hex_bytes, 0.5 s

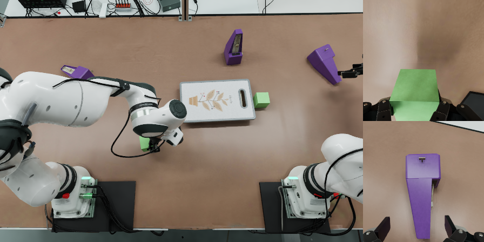R 802 930 612, -24 81 53, 91 0 42, 89. L -168 953 248, -41 91 -9, 21 0 -98, 59. Camera 1041, -2 94 35, 100 2 0

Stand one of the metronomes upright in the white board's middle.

8117FC8008048017F30077FE7F6802800800800CC8
